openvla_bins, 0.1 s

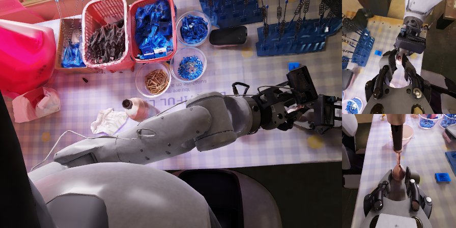R 331 3 779, -77 4 64, 8 -98 16, 35. L 293 -18 664, 89 -14 43, 26 93 -25, 11. Camera 861, -26 -18 -95

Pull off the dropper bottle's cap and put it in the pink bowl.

128 128 128 128 128 128 40 128 128 129 128 127 128 0
